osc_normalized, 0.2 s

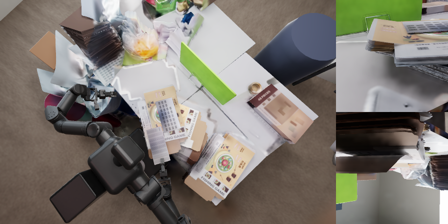R 134 -171 141, 57 82 -2, 1 2 100, 2. L 184 487 180, 76 -49 -43, -36 23 -90, 35. Camera 253 -105 1484, 13 14 -98, 75 -66 0

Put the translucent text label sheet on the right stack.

[0.000, -0.001, 0.002, 0.000, 0.000, 0.000, 1.00, 0.000, 0.000, 0.000, 0.000, 0.000, 0.000, 0.32]
